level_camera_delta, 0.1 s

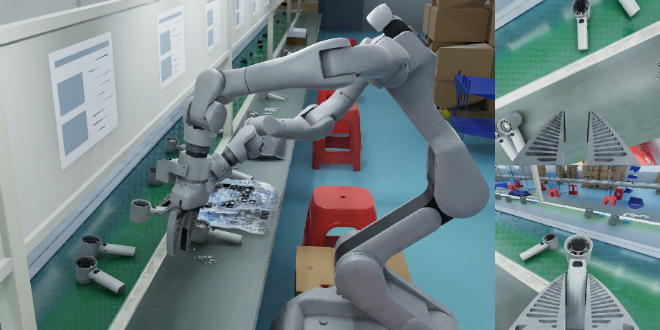R -251 738 1625, -78 57 -28, -35 -2 94, 35. L -169 680 1281, -20 98 -8, 51 18 84, 41. Camera 865, 0 34 94, 100 0 0

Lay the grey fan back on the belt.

R477499528500504499493 L500500500500500500501
